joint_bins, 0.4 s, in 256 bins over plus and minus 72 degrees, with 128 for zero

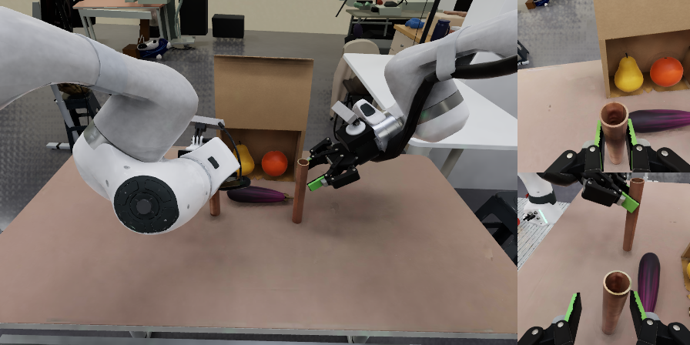R joints -10 3 23 -128 64 109 -125, 447 -92 146, -23 84 -50, 96 26 -1, 61. L joints -3 -22 -32 -150 101 162 -124, 449 128 152, 86 -6 -51, -7 -100 -1, 27. Camera -64 33 559, 78 -2 -62, 1 -100 4

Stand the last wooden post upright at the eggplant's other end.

128 128 128 128 128 128 128 182 128 130 127 128 132 126 123 2
